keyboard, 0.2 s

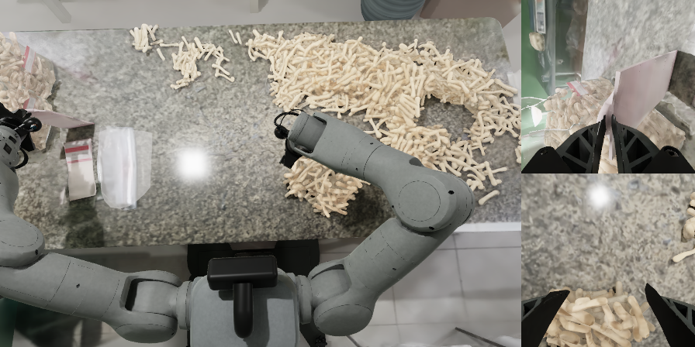R 101 949 308, -10 98 17, 47 -10 88, 82. L -685 824 379, -25 64 72, 21 77 -61, 9. Camera 1082, 0 97 23, 100 0 0

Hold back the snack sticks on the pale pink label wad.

L> d3 f4 s12 k2 l1 x9
